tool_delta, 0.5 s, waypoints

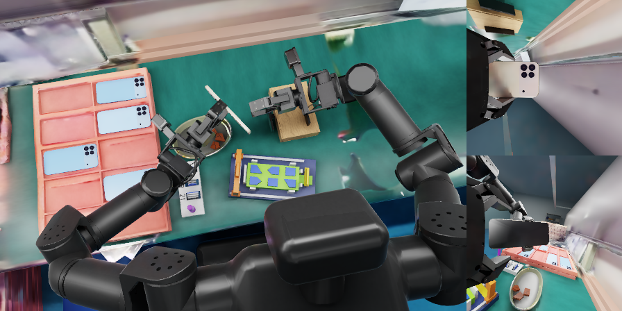R 42 905 362, -96 14 -23, 8 97 25, 95. L -22 907 378, 64 -24 73, -7 -97 -25, 79. Camera 1175, 0 97 26, 100 0 0

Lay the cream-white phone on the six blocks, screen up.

R502498543500500500501 L501503501499500500487
